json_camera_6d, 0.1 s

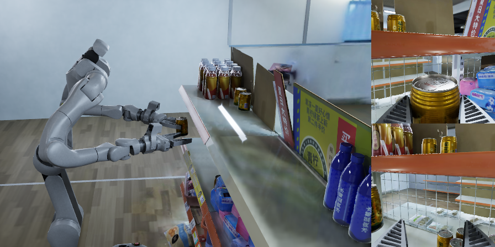R -8 70 1855, 80 -12 60, 60 29 -74, 79. L -20 7 2016, 89 21 -39, -44 30 -85, 68. Camera 975, 0 -94 -34
{"right": {"position": [-0.008, 0.070, 1.855], "rotation": [0.089, -0.949, -0.304, 0.600, 0.294, -0.744], "gripper": 0.079}, "left": {"position": [-0.020, 0.007, 2.016], "rotation": [0.062, -0.931, -0.360, -0.442, 0.298, -0.846], "gripper": 0.068}}

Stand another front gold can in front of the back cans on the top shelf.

{"right": {"position": [0.015, 0.107, 1.852], "rotation": [0.103, -0.944, -0.314, 0.428, 0.327, -0.843], "gripper": 0.080}, "left": {"position": [-0.039, -0.052, 2.001], "rotation": [0.044, -0.937, -0.347, -0.467, 0.288, -0.836], "gripper": 0.027}}
